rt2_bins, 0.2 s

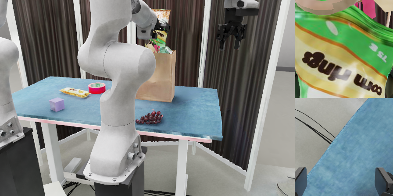R 418 -592 327, 0 1 -100, -65 76 1, 70. L 569 -250 369, 92 -12 -38, 12 99 -2, 80. Camera -652 -537 504, 89 26 -37, 28 -96 0

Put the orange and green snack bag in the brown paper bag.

0 128 128 128 128 128 128 44 128 126 127 129 126 126 15
